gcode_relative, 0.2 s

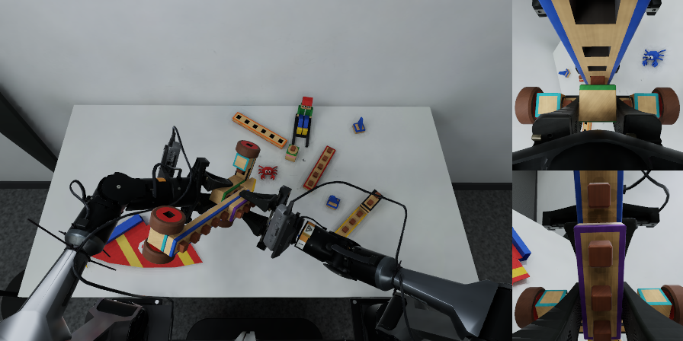R 217 34 255, 50 87 -6, 63 -31 71, 31. L 248 79 247, 27 -77 -57, -62 32 -72, 31. Camera -4 14 884, 42 -1 -91, 1 -100 1

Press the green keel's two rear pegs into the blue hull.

T1 G91 G1 X0.1 Y2.9 Z0.8 A0.0 B0.0 C0.0 S17.0
T2 G91 G1 X-7.9 Y-8.1 Z2.3 A-1.7 B0.9 C-1.3 S16.3
